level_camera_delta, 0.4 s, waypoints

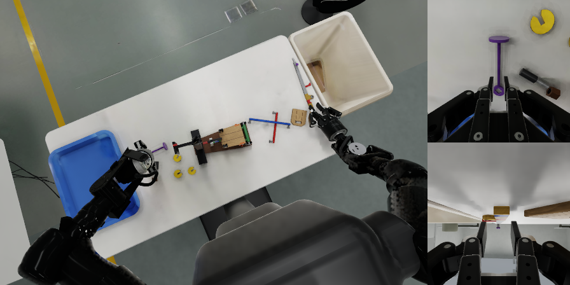R 439 900 264, -27 50 82, -95 1 -31, 32. L -261 863 57, -12 97 21, 42 24 -87, 19. Camera 926, 0 99 12, 100 0 0

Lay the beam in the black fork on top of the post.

R497510507501500500501 L500500500500500500501
